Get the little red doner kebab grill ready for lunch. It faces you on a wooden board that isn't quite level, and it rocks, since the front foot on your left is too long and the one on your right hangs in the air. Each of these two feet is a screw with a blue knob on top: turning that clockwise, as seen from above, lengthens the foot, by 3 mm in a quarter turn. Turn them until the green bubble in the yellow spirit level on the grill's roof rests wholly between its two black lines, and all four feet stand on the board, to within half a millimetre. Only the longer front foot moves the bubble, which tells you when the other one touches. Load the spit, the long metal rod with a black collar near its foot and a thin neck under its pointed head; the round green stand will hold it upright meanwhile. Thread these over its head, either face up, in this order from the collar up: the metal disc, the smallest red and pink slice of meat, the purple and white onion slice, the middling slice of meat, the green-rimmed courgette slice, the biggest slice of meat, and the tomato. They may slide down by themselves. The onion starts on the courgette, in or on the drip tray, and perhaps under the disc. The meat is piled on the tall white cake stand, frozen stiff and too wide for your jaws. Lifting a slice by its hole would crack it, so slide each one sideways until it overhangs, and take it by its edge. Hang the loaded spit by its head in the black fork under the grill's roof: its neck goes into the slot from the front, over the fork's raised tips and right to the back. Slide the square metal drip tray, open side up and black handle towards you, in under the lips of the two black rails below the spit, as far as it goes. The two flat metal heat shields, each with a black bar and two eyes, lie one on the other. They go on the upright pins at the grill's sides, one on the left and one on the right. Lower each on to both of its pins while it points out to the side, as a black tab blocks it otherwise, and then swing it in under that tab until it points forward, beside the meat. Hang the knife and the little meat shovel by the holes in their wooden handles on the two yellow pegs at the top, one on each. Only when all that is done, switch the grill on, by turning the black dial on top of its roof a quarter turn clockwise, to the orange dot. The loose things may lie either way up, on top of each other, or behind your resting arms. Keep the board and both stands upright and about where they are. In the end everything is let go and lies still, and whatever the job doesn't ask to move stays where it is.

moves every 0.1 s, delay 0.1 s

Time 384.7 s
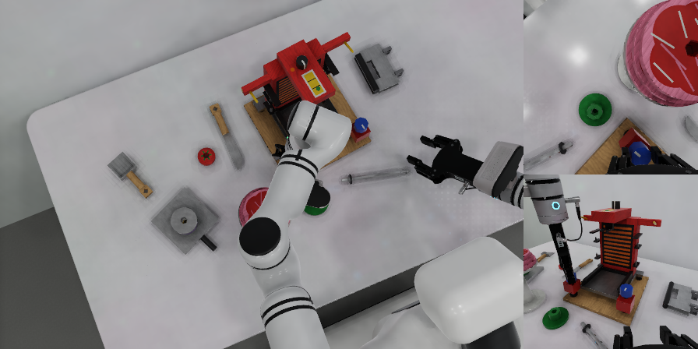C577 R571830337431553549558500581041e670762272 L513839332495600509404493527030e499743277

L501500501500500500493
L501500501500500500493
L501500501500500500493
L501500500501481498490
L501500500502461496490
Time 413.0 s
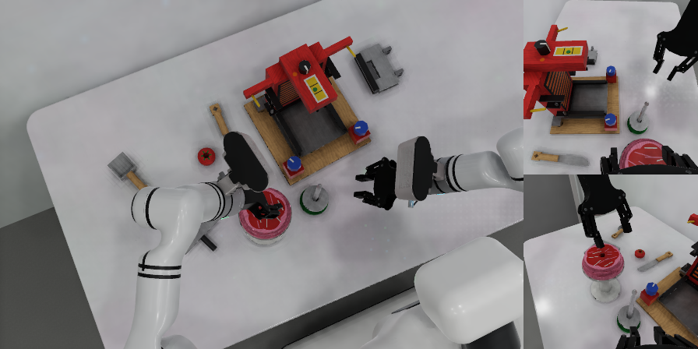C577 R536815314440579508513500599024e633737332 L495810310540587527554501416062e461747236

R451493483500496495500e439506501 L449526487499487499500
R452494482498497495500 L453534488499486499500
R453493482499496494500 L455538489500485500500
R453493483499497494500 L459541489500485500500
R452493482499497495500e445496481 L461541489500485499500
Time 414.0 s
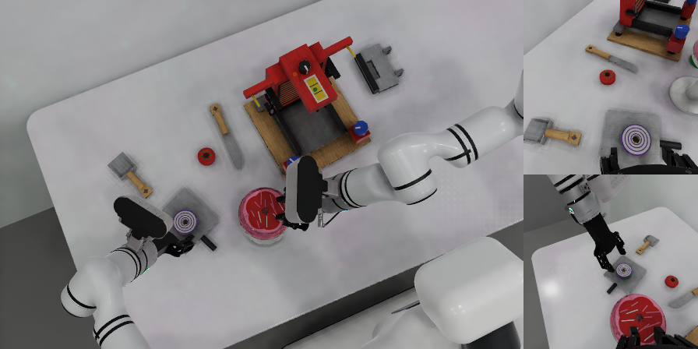C577 R506811305450587503506500600024e594734328 L457841301528587541583500445062e464756225

L501499502
hold
hold
R486503501500500498500
R471506502500500497500
R477503499
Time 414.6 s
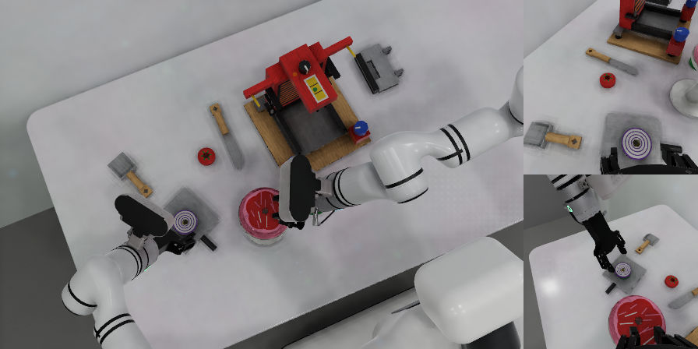C577 R500812306452588504506499600024e590734326 L457841301528587542583500444062e464756225

R478504498499500498500
R471507501499500496500
R477503499
R481506496499500498500
R477510500500500497500
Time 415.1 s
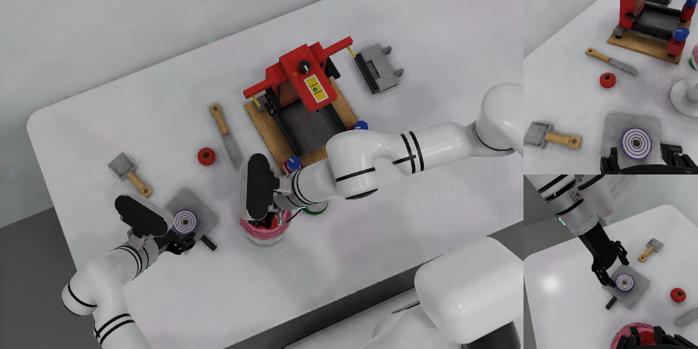C577 R490814306456590503506500600024e579734318 L457841301528587542583500445062e465756225

R483513499
R494515496
R505510498
R510504500
R512500501
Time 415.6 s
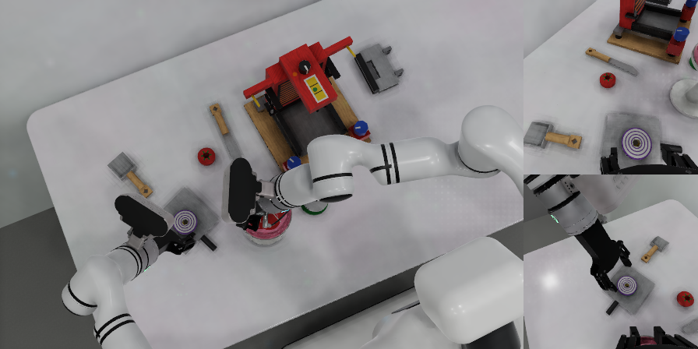C577 R487820305458591502506500600024e574736312 L457841301528587542583500444062e465756225

R512500503
R507500502
R506500502e504494507
R507500501e505493507
R507499502
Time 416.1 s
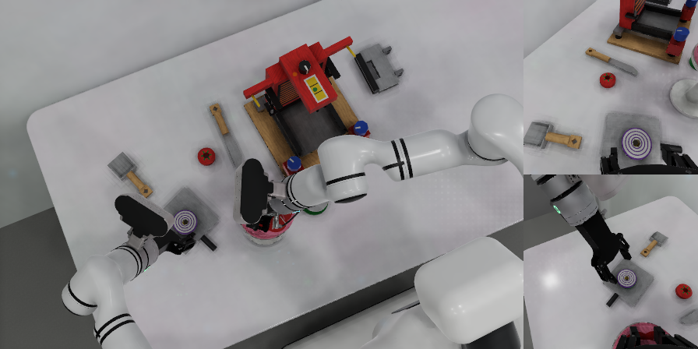C577 R491820305458591503506500600024e578735316 L457841301528587542583500444062e465756225

R507499501
R508500502
R508500502
R506500502
R503501502
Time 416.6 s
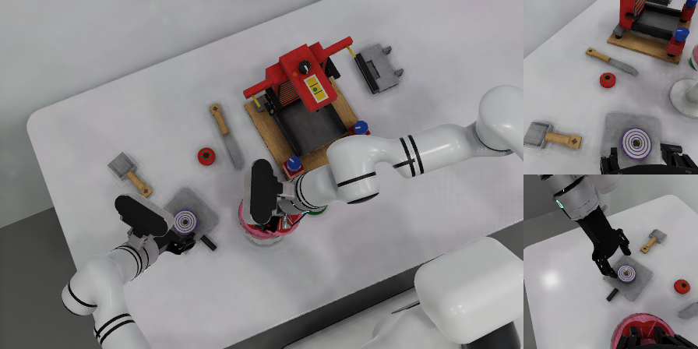C577 R494819305458591502506500600024e581734319 L457841301528587542583500444062e465756225

R501501502
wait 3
R502489502498503503500
R504476503497507506500
R518477507491517515500
R532483509486525523500
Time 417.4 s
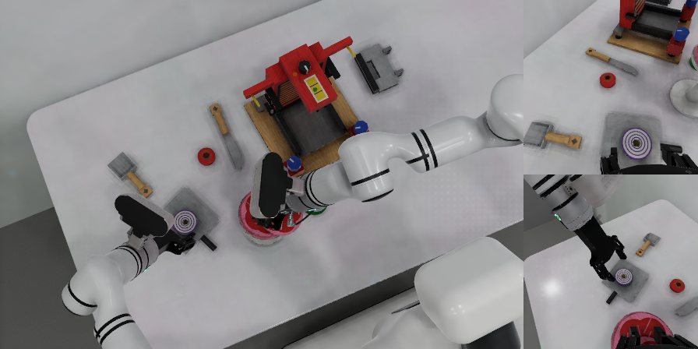C577 R496812305448585503519509598024e592738322 L457841301528587542583500444062e465756225

R544492511482525524500
R541492508479524526500
R536498506475524526500e604574458
R533502503473522525500e595566433
R526508499470520526500
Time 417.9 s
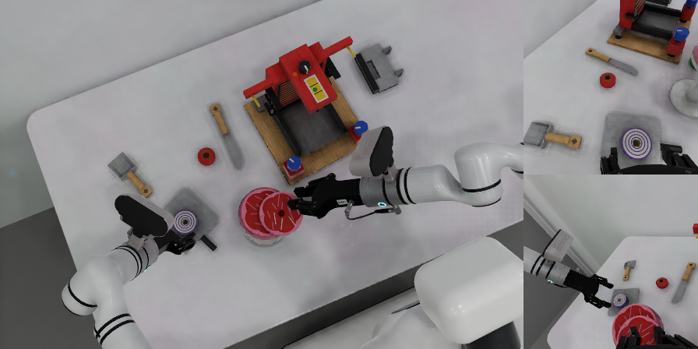C577 R514809309416555504540557572024e632760319 L457841301528587542583500444062e465756225

R521513497468518526500
R516520495468514525500
R511521493467512526500
R508522492467508526500
R506521490468504527500
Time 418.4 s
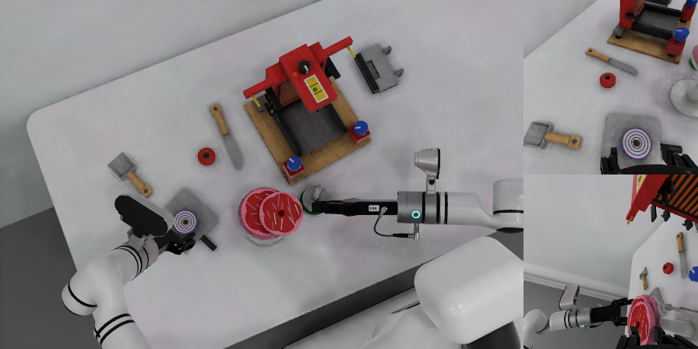C577 R522818305401514506514598515024e646773297 L457841301528587542583500444062e465756225

R501510494483501517500
R497500493494500507500
R497496497
R499498500
hold
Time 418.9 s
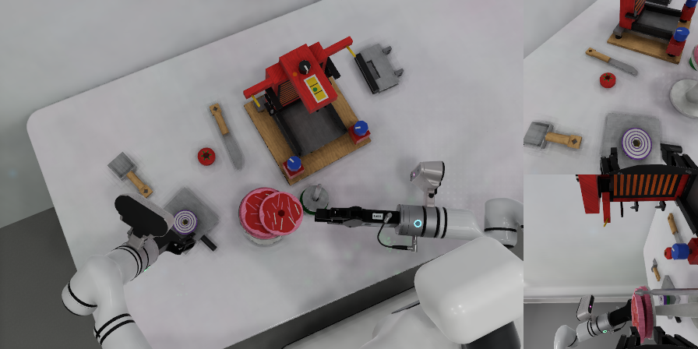C577 R522820304400500506500600500024e635778295 L457841301528587542583500444062e465756225

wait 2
R492500501
R486500501
R486499500
R488499500
R489500501
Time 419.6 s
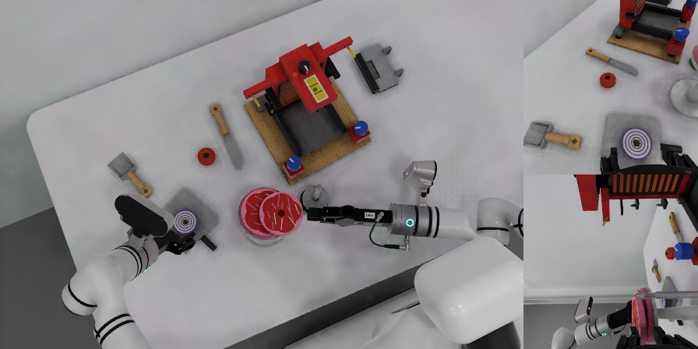C577 R518821304400501506501600500024e633779295 L457841301528587542583500444062e465756225

R490499500
R494499500
R494499500
R493500500
R491499500
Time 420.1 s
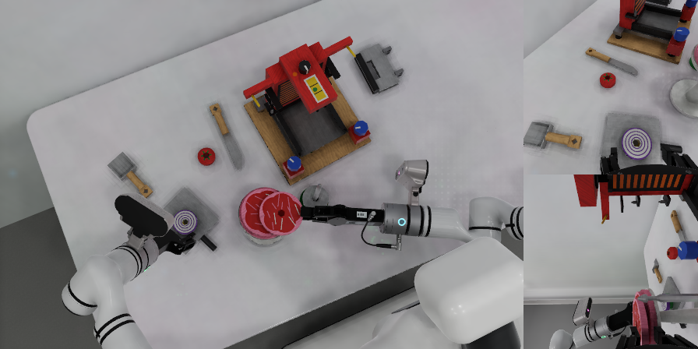C577 R514821304400501506501600500024e629779295 L457841301528587542583500444062e465756225

R492499500
R495499500500500501475
R498500500500500501475
R499499500500500500486
R499500499500499500492
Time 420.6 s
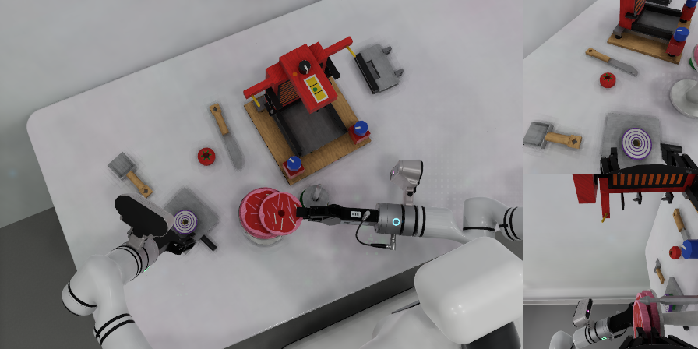C577 R512821304400500506500600500009e627780294 L457841301528587542583500444062e465756225

R500500500500500500492
R499500500500500500492
hold
hold
hold
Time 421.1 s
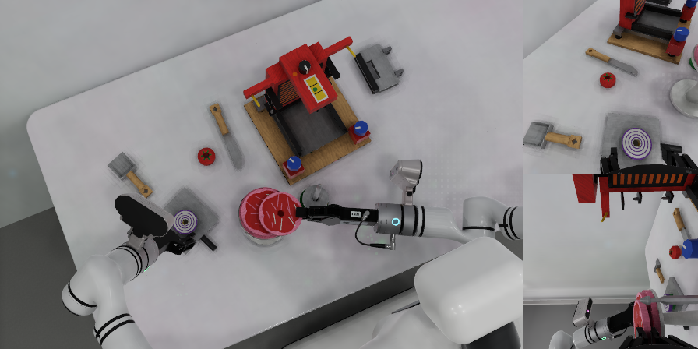C577 R512821304400500506500600500009e629779295 L457841301528587542583500444062e465756225

hold
R500486500
R500472500
R517475510
R532487518
R544500525
R548505526
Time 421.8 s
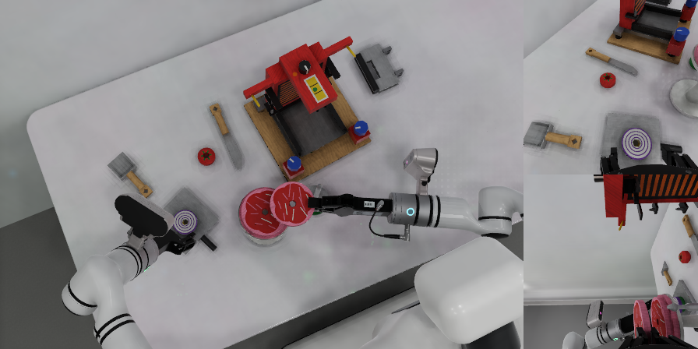C577 R519812308400499506499600499009e639776299 L457841301528587542583500444062e465756225

R531507518
R511503506
R500498498
hold
hold
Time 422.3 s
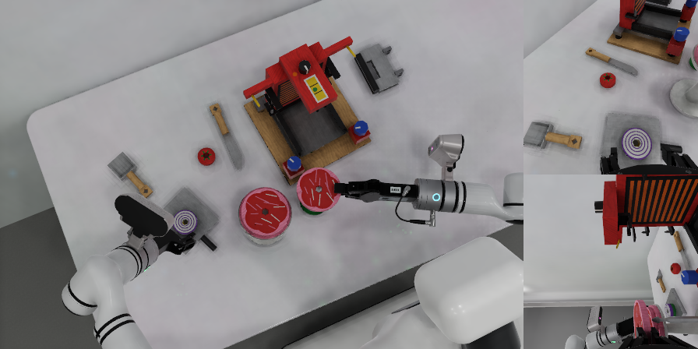C577 R529813314400500506500600500009e644772302 L457841301528587542583500444062e465756225

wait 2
R502502506501500499492
R503503512501501497492
R502506510
R500507505
R499509501
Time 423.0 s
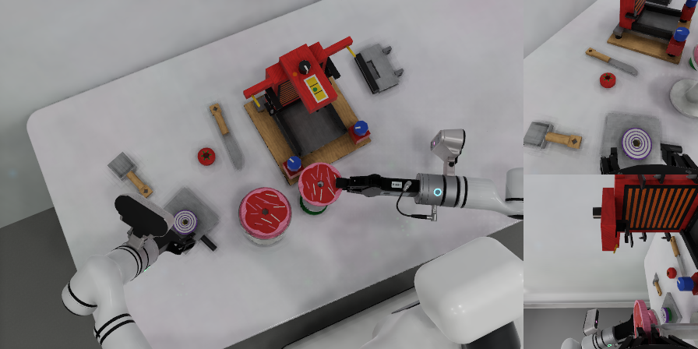C577 R530816317400503507503600501009e644772302 L457841301528587542583500444062e465756225

R499507499
R499507499
R499507500
R499507499
R499507499e492506493
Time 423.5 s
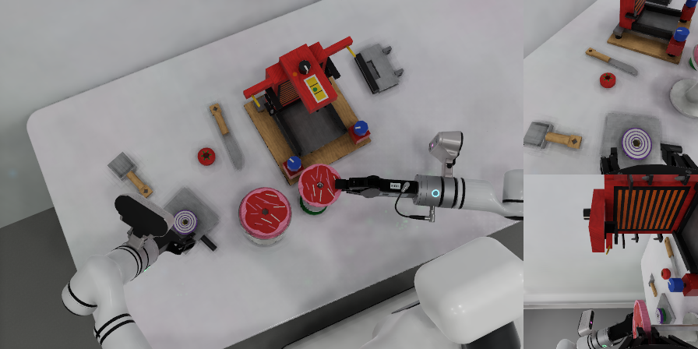C577 R530819317400503507503600501009e641774301 L457841301528587542583500444062e465756225

R499507499e492507492
R499504501
hold
hold
hold
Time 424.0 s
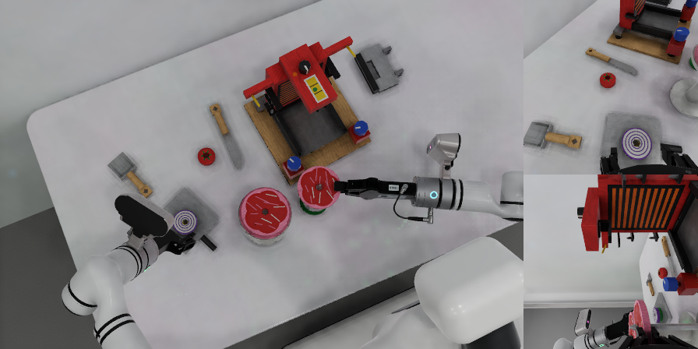C577 R530821317400503507503600501009e639775300 L457841301528587542583500444062e465756226

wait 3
R500500500500500501514 L507503510
R500500500500500501514 L515507519
R499500499500500500512 L513510515
L506512506
L501514500
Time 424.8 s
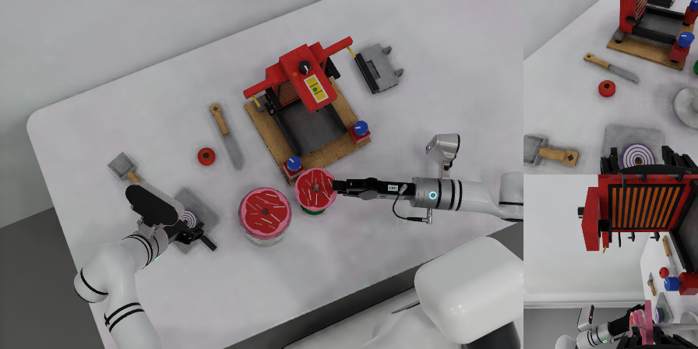C577 R530821317400502507502600500021e639775299 L461844306527587542583500445062e466758229

L501514500
R509500500 L501509500500499499473
R515500499 L501503501500499499473
R516500499 L500499502500500500482
R509499498 L500499501500500500490
